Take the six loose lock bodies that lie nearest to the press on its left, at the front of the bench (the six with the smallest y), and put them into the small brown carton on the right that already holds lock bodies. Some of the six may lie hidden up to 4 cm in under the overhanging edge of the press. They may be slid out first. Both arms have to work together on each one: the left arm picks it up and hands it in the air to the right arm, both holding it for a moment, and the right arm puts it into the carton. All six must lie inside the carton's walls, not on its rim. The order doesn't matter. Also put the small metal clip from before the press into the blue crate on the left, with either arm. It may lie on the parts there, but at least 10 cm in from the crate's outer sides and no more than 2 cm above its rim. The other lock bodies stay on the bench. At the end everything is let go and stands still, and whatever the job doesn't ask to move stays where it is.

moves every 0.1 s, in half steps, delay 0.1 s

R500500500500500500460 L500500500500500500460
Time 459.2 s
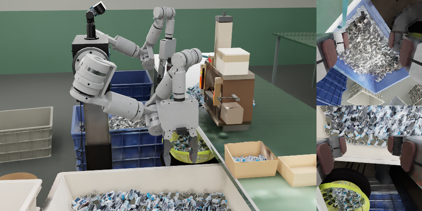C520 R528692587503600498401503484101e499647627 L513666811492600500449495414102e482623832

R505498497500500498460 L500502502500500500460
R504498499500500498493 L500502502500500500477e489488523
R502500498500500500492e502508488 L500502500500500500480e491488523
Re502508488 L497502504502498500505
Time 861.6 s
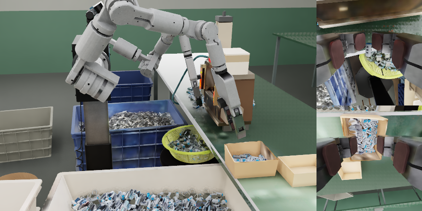C520 R586653578532594513485492598052e474528541 L563676725525596485494486401018e496623789

hold
hold
hold
hold
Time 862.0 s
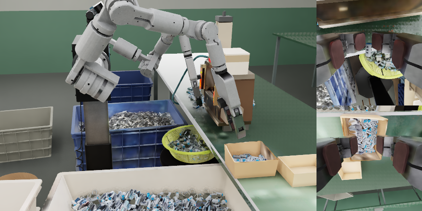C520 R586653578532594513485492598051e474528541 L563676725525596485494486401018e496623789

hold
hold
hold
hold
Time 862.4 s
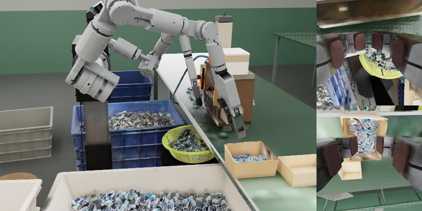C520 R586653578532594513485492598052e474528541 L563676725525596485494486401018e496623789

hold
hold
hold
hold
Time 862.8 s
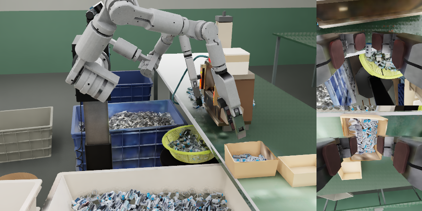C520 R586653578532594513485492598053e474528541 L563676725525596485494486401018e496623789

hold
hold
hold
hold
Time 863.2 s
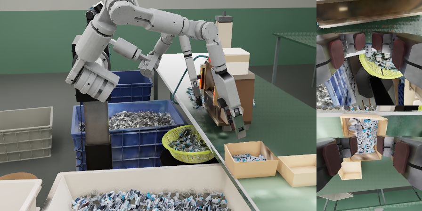C520 R586653578532594513485492598052e474528541 L563676725525596485494486401018e496623789

hold
hold
hold
hold
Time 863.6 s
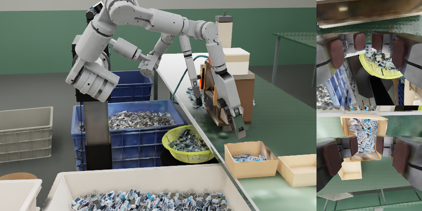C520 R586653578532594513485492598052e474528541 L563676725525596485494486401018e496623789

hold
R496508512502498500500e502502498
R491526545506492503500e516508502
R481546590513482508500e537518507
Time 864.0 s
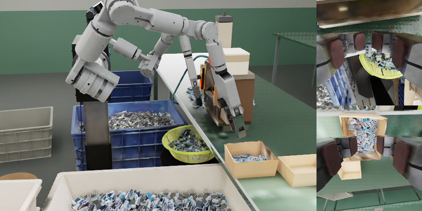C520 R586654580532594514484490598053e476529541 L563676725525596485494486401018e496623789

R466566635520474513500e557530512
R453578669526472516500e571542514
R439584697532468517500e580554518
R423580721538466518500e588568521
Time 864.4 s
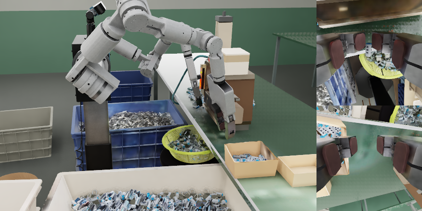C520 R578668612518592535466472590052e487536543 L563676725525596485494486401018e496623789

R411568725542470518500e588580521
R406550729548474517500e586592521
R406532729552480518500e582606520
R414516714552486516500e576616521
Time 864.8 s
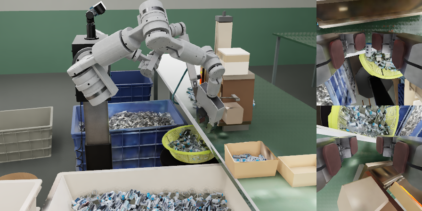C520 R560680661497575566453441566051e505554548 L563676725525596485494486401018e496623789

R427498698552494516500e564622519
R447486670548502515500e552624518
R466480651546508515500e540626516
R484480625540514514500e528622516
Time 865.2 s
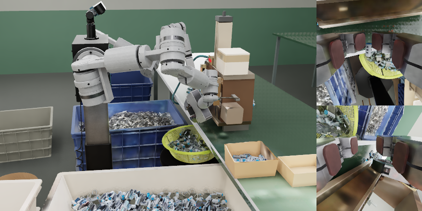C520 R547678702489544589458417536052e517579552 L563676725525596485494486401018e496623789

R502486597534518515500e518614513
R512496572528516514500e508604511
R518502555523518511500e503592508
R521504539515516510500e497572506
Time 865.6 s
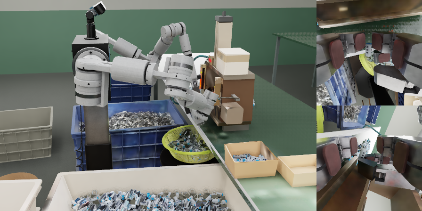C520 R549674722498520598469407519053e521601554 L563676725525596485494486401018e496623789

R515506522509512509500e495550503
R508506511505508505500e498530502
R503502505e500512502
hold
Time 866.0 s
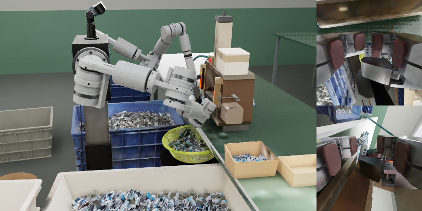C520 R552675726505514599475404515052e521611555 L563676725525596485494486401018e496623789

hold
hold
hold
hold
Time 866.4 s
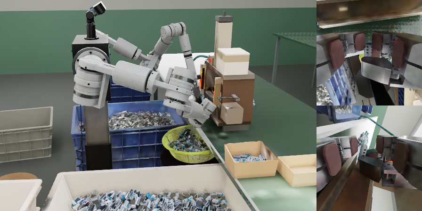C520 R552675726505514599475404515051e521611555 L563676725525596485494486401018e496623789

hold
hold
hold
hold
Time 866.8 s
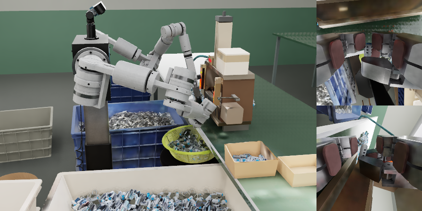C520 R552675726505514599475404515052e521611555 L563676725525596485494486401018e496623789

hold
hold
hold
hold
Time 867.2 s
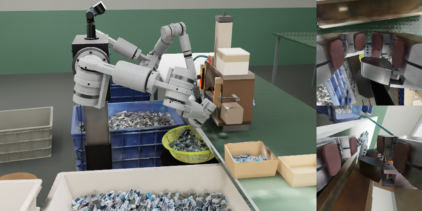C520 R552675726505514599475404515053e521611555 L563676725525596485494486401018e496623789

hold
hold
hold
hold
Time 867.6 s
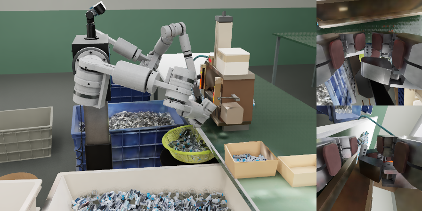C520 R552675726505514599475404515052e521611555 L563676725525596485494486401018e496623789

hold
hold
hold
hold
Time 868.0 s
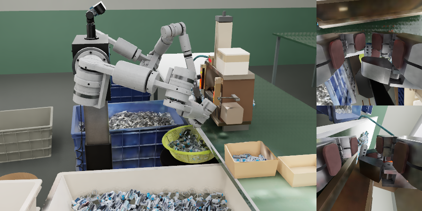C520 R552675726505514599475404515052e521611555 L563676725525596485494486401018e496623789

hold
hold
hold
hold
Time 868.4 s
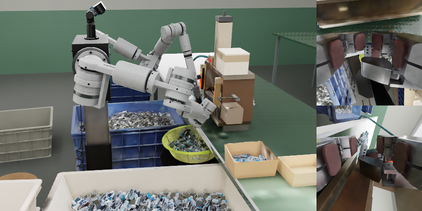C520 R552675726505514599475404515053e521611555 L563676725525596485494486401018e496623789

hold
hold
hold
hold
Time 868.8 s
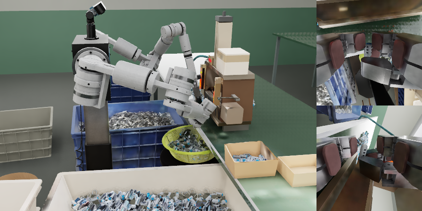C520 R552675726505514599475404515052e521611555 L563676725525596485494486401018e496623789

hold
R502500500
R504500501
R504502501
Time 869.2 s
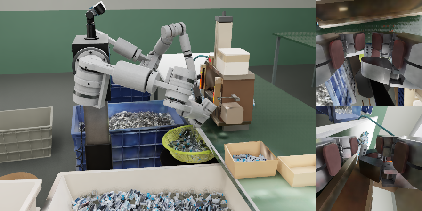C520 R552675726505514599475404515051e521611555 L563676725525596485494486401018e496623789

R506502499
R506500499
R506502499
R504502501
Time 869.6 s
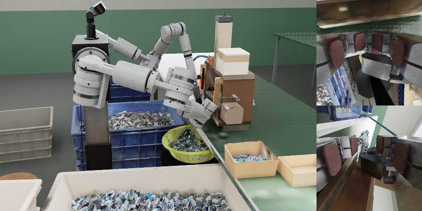C520 R553675726506514599475404515052e521611555 L563676725525596485494486401018e496623789

R502500500500500500488
R500500500500500500489
R500500500500500500494
R502500500500500500491
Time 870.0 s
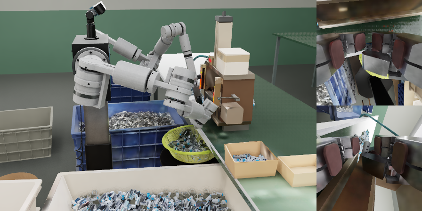C520 R554676726506514599475404515037e521611556 L563675724525596485494486401018e496623789

R500500500500500500491
R500500500500500500494
R500500502500500500496
R502500502500500500494
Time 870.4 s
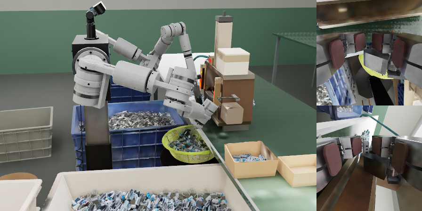C520 R554676726506515599475404516020e521611556 L563675724525596485494486401018e496623789

hold
hold
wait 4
L500500500500498500521
L500500500500498500521
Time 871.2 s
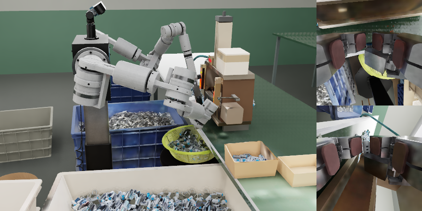C520 R554676726506515599475404516017e521611556 L563675724525596485495486401026e496623789

L500498500500500500506
hold
L502490500
L500482502
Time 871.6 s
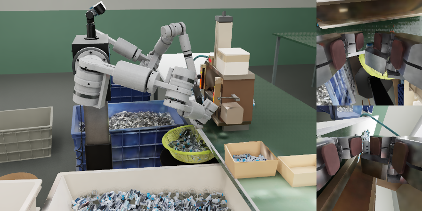C520 R554676726506515599475404516017e521611556 L563675725525596486495487401034e496622789

L497476504500500500505
L495474503
L495472503
L497470504
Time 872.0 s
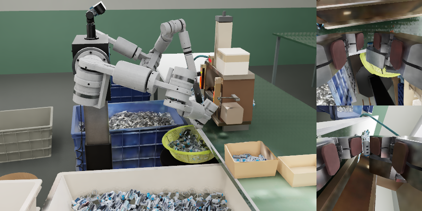C520 R554676726506515599475404516017e521611556 L563671726525596486495487401033e497620788

L495470503500500500507
L495470503
L498482502
L500494500500498498505
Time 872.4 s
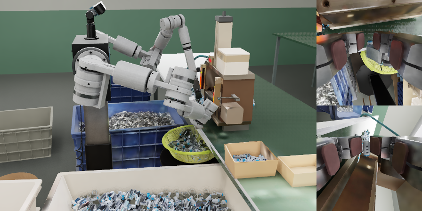C520 R554676726506515599475404516017e521611556 L562665726525596486494487401034e497616788

hold
hold
hold
hold
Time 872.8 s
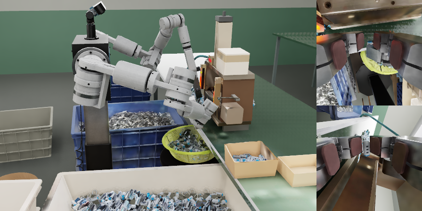C520 R554676726506515599475404516017e521611556 L562664726525596486495487401033e497616788

L500498500500500500506
hold
hold
L500500500500500500505
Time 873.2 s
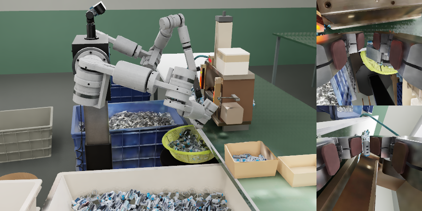C520 R554676726506515599475404516017e521611556 L562664726525596486495487401034e497616788

L500500500500500500505
hold
hold
L500500500500500500507
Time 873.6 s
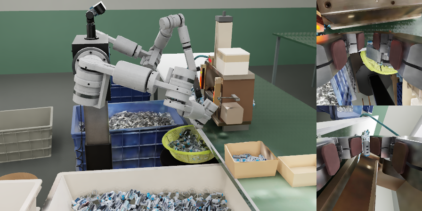C520 R554676726506515599475404516017e521611556 L562664726525596486495487401034e497616788

hold
hold
R496500497500498500500e500496500
R487498490496492497500e502478498 L500500500500500500508
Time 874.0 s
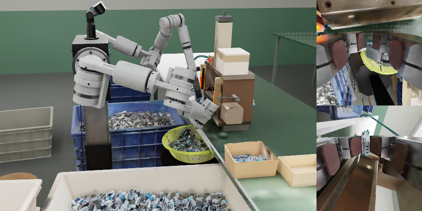C520 R554676726505514599475404515017e521610556 L562664726525596486495487401035e497616788

R479496477489486492500e505450497
R478498456481484489500e503422492
R477504436475480488500e498400488
R484510413468480487500e490388488 L500500500500500500507
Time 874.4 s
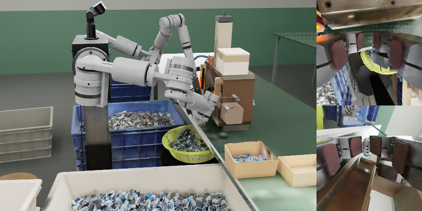C520 R549676720496524597469408522017e521598555 L562664726525596486495487401036e497616788

R503518383460484486500e478374483
R522520352454488485500e464366481
R547518319448494482500e451360479 L500500500500500500505
R571506290444504482500e435362476 L500500500500500500505
